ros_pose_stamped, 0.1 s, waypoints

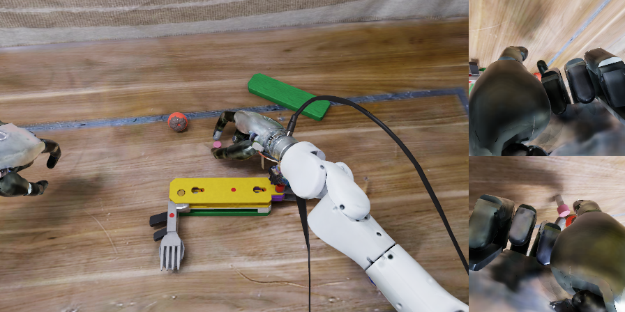R 649 -15 35, 21 68 -71, -96 29 0, 22, tips -9 -143 243, -8 -172 243, 5 -144 145, 30 -140 147, 46 -147 132. L 554 286 137, 20 -8 -98, 92 -32 22, 22, tips -45 148 232, -43 180 231, -22 150 141, 1 149 140, 15 160 128. Camera 29 42 881, 57 -9 -82, -15 -99 0
right_pose: {position: {x: 0.6487, y: -0.0146, z: 0.0352}, orientation: {x: -0.549, y: 0.743, z: 0.229, w: 0.307}}
right_gripper: {position: 0.0225}
right_thumb: {thumb_x: -0.0089, thumb_y: -0.1427, thumb_z: 0.2435}
right_index: {index_x: -0.0083, index_y: -0.1723, index_z: 0.2432}
right_middle: {middle_x: 0.0047, middle_y: -0.1440, middle_z: 0.1453}
right_ring: {ring_x: 0.0298, ring_y: -0.1396, ring_z: 0.1467}
right_little: {little_x: 0.0464, little_y: -0.1471, little_z: 0.1325}
left_pose: {position: {x: 0.5545, y: 0.2863, z: 0.1373}, orientation: {x: 0.809, y: 0.577, z: 0.061, w: 0.090}}
left_gripper: {position: 0.0224}
left_thumb: {thumb_x: -0.0450, thumb_y: 0.1480, thumb_z: 0.2323}
left_index: {index_x: -0.0433, index_y: 0.1799, index_z: 0.2305}
left_middle: {middle_x: -0.0218, middle_y: 0.1497, middle_z: 0.1415}
left_ring: {ring_x: 0.0009, ring_y: 0.1490, ring_z: 0.1403}
left_little: {little_x: 0.0152, little_y: 0.1599, little_z: 0.1281}

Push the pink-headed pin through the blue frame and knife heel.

right_pose: {position: {x: 0.6499, y: -0.0170, z: 0.0291}, orientation: {x: -0.546, y: 0.746, z: 0.226, w: 0.308}}
right_gripper: {position: 0.0220}
right_thumb: {thumb_x: -0.0084, thumb_y: -0.1437, thumb_z: 0.2431}
right_index: {index_x: -0.0082, index_y: -0.1720, index_z: 0.2431}
right_little: {little_x: 0.0463, little_y: -0.1473, little_z: 0.1324}
left_pose: {position: {x: 0.5546, y: 0.2859, z: 0.1382}, orientation: {x: 0.811, y: 0.575, z: 0.057, w: 0.088}}
left_gripper: {position: 0.0243}
left_thumb: {thumb_x: -0.0447, thumb_y: 0.1487, thumb_z: 0.2320}
left_index: {index_x: -0.0430, index_y: 0.1789, index_z: 0.2302}
